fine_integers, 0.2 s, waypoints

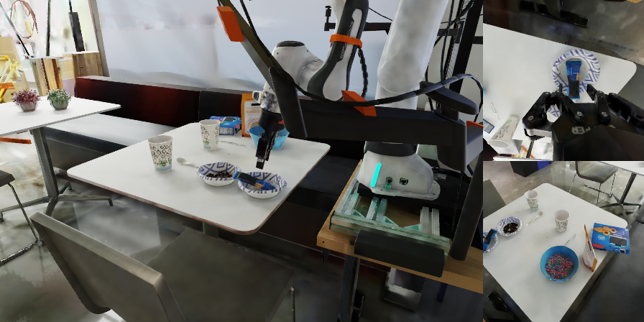R 320 174 97, 19 1 -98, -19 98 -2, 64. Camera -62 979 464, 46 -81 -38, -87 -49 0
31960,17436,9657,-2874,29316,-80,6363

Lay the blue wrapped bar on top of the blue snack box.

32121,18189,8937,-2892,29232,238,6340
